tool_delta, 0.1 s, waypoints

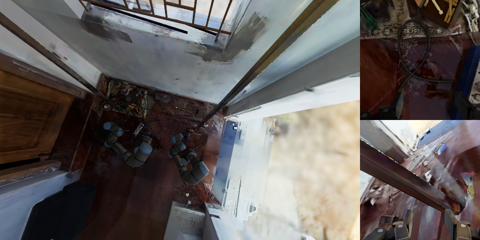R 160 1545 32, 78 49 38, -1 62 -79, 51. L -735 1470 119, 5 99 16, 97 0 -25, 78. Camera 1670, 0 99 11, 100 0 0

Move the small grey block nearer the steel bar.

R582556512484487467535 L500499500500500499501
